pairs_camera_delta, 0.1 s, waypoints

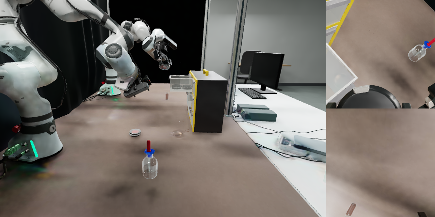R -122 -92 1021, 20 40 89, -91 41 2, 80. L 8 -259 1114, 14 82 -55, -70 -32 -64, 62. Camera 462, 1 -95 -32

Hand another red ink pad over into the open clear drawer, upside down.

R: position x=-8 y=+30 z=-16 rotation rx=-13.3 ry=-1.3 rz=+3.4 grip=-1 | L: position x=+22 y=-1 z=-2 rotation rx=+9.9 ry=+0.4 rz=-2.9 grip=-40
